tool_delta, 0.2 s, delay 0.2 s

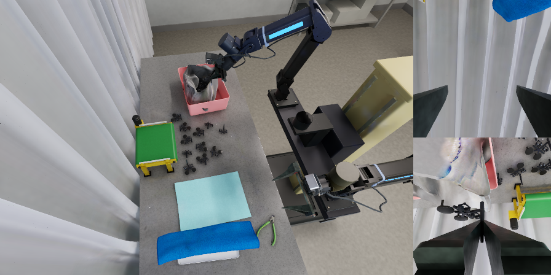R 25 685 775, -63 77 -2, 3 0 -100, 4. L 234 644 202, -98 10 -17, 18 9 -98, 86. Camera 934, 0 84 54, 100 0 0

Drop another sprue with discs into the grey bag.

R496441514511498514496 L500500500
